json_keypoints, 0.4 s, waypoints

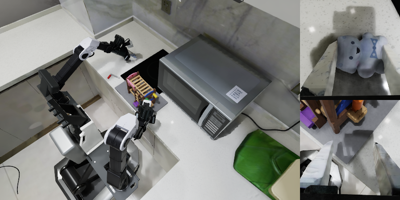R 345 -152 79, 63 44 -64, 58 -81 0, 57. L 610 317 12, 69 -33 -64, -42 -91 1, 56. Camera 37 -514 989, 35 39 -85, 74 -67 0
{"right": {"points": [269.7, -205.5, 155.7, 322.5, -120.9, 78.7, 367.0, -183.5, 78.8]}, "left": {"points": [527.3, 356.0, 88.8, 594.3, 282.2, 12.0, 626.3, 351.1, 11.2]}}

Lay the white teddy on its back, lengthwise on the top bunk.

{"right": {"points": [269.8, -205.2, 156.0, 322.3, -120.2, 78.9, 367.3, -183.7, 78.9]}, "left": {"points": [477.4, 260.2, 212.2, 552.2, 213.7, 128.9, 563.8, 246.5, 128.2]}}
